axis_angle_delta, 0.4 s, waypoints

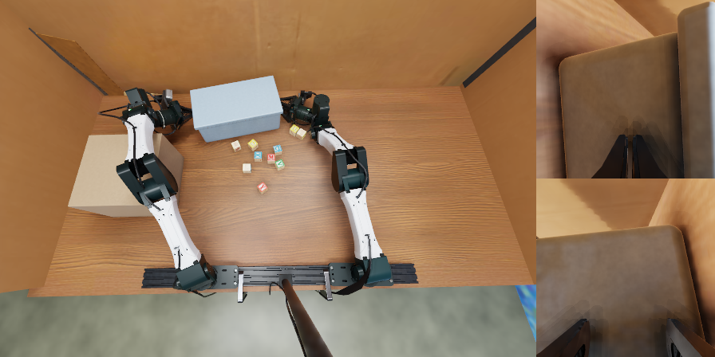R 655 -9 48, 46 89 -6, -11 -1 -99, 44. L 599 332 88, 54 -68 -50, 4 -57 82, 3. Camera 68 36 788, 33 1 -94, -2 -100 -2

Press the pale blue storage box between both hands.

right position: 0.4 -1.2 2.2; rotation: -0.02 -0.89 -0.46 1.7; gripper: 4.4
left position: -0.2 -1.6 1.2; rotation: -0.71 -0.05 -0.71 5.6; gripper: 0.3
